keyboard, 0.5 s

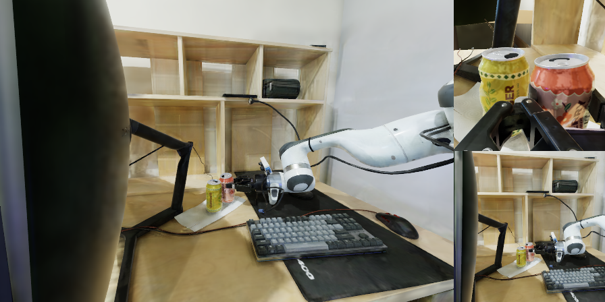R 8 245 617, -99 6 10, 10 1 99, 55. Camera 338, 0 16 99, 100 0 0

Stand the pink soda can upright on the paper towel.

> d1 x40
